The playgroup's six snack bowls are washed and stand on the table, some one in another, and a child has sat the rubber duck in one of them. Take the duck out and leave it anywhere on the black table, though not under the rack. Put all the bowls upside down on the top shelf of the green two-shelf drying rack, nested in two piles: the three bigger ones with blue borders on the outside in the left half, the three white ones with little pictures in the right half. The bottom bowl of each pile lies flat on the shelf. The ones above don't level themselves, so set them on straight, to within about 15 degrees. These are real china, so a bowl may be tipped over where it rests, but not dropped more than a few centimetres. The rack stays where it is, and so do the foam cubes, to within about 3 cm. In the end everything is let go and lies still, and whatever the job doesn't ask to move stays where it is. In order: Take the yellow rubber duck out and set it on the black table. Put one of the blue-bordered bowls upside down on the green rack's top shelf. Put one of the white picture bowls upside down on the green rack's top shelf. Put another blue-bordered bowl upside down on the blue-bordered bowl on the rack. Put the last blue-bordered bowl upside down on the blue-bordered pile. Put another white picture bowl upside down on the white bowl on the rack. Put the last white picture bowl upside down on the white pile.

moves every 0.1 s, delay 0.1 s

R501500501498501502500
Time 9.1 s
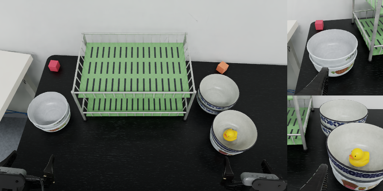C559 R570671300507531595600500493100 L422667304506530595599509491100

R503500502496503504500
R506501504491506507500
R509500507487509510500
R511500510485512513500
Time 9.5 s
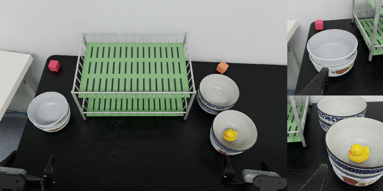C559 R571672301509540591599506488100 L422667304506530595599509491100

R511501511485513514500
R511503513484513514460
R510504514484514514460
R509504515484514513475
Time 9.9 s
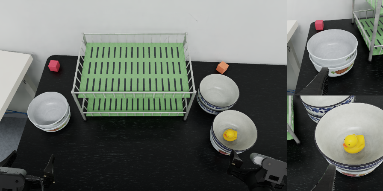C559 R574673305513558580594518472066 L422667304506530595599509491100

R509504515484515513494
R508505516484515512500
R507505517484514511500
R505506517484514511500
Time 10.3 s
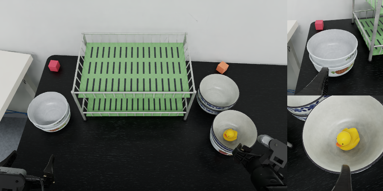C559 R577674309515572568585526454061 L422667304506530595599509491100

R503507518484514511500
R502509518484515511500
R500510518484516511500
R499511518484516511500
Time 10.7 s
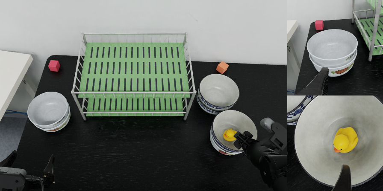C559 R578677315515586549571526434061 L422667304506530595599509491100

R498512518483517511500
R497512518483517510500
R497512518484517510500
R496512517484517509500
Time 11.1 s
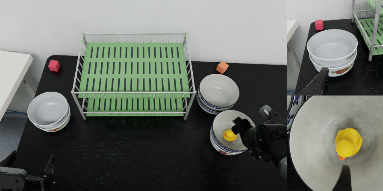C559 R577681322511595530553519418061 L422667304506530595599509491100

R496511515486515508500
R497509511488513507500
R498508508490510505500
R499507507491509504500
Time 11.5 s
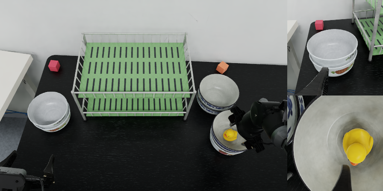C559 R575683327506598516540513409061 L422667304506530595599509491100

R499507506492508504500
R500506506493508504500
R500505505494506503500
R500505504494506503500
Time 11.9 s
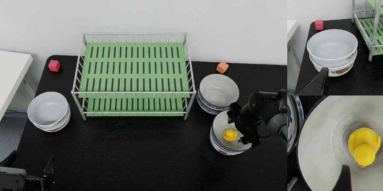C559 R574685330503600509532508406061 L422667304506530595599509491100

R500505504494506502500
R501504502495504502500
R502503500496502501500
R502502499
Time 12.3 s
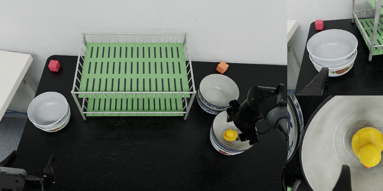C559 R574686331501600505528505404061 L422667304506530595599509491100

R502502499
R502502499
R502502500
R502501500
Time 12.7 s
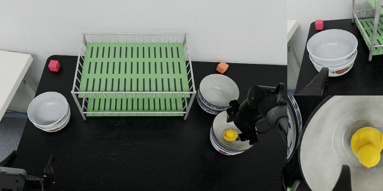C559 R574686331501600504528504404061 L422667304506530595599509491100

hold
hold
hold
hold
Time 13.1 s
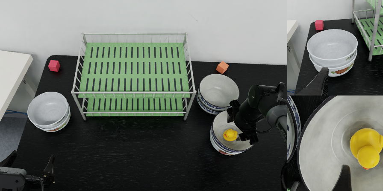C559 R574686331501600503527503404061 L422667304506530595599509491100

R500506501
R500512502
R501524504500501500500
R501534505
R501537504
